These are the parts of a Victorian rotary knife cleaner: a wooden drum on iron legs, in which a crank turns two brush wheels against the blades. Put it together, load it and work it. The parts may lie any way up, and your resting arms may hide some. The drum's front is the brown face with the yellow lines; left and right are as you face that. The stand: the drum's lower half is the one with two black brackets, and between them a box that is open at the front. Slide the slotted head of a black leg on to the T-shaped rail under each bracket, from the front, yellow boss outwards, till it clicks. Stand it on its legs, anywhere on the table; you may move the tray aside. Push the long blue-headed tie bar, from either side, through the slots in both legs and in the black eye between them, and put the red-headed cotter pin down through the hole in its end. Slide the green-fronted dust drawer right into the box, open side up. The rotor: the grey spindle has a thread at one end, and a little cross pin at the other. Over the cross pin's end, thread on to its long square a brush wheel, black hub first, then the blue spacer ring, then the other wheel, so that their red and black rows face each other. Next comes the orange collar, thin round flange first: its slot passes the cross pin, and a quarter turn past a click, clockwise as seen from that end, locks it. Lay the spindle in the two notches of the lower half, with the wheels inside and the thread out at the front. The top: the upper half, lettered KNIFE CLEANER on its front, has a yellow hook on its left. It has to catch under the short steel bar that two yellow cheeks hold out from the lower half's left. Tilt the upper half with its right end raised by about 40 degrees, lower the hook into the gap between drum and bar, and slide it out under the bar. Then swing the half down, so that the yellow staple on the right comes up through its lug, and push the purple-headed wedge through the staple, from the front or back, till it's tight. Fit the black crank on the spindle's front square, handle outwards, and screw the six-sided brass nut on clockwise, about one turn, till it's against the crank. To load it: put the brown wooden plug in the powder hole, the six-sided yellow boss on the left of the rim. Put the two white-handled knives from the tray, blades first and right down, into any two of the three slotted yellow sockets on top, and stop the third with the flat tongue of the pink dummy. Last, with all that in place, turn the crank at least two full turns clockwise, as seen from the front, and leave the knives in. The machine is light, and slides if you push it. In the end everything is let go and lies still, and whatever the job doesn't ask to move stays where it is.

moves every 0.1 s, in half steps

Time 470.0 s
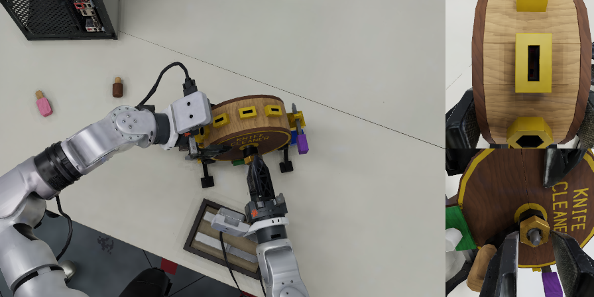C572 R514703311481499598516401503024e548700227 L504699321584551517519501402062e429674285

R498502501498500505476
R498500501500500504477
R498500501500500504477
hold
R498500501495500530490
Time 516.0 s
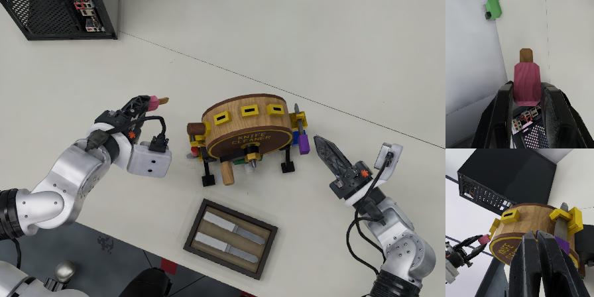C572 R538691316440498580537588530000e552689239 L473683326538555574462583458021e415659273

L549464487502538547490
L552464485501540545490
L555464487501538545490
L557466486499538546490
L554476489499532539490
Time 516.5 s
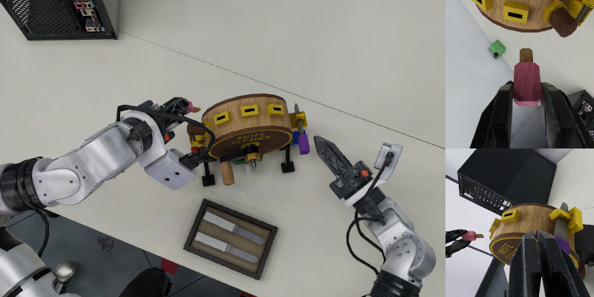C572 R538691316440498580537588530000e552689239 L485674322541567562428566477022e424658282

L546486492499526535490
L533508502499514520490
L523522508499504509490
L510518509
L507506506
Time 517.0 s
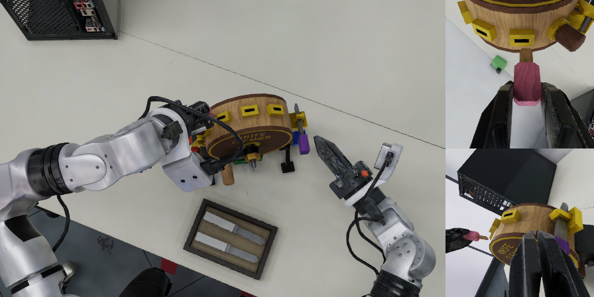C572 R538691316440498580537588530000e552689239 L493676321537574557416553486022e432657287

L504498505
L503498503
L503498503
L503496503
L501496504
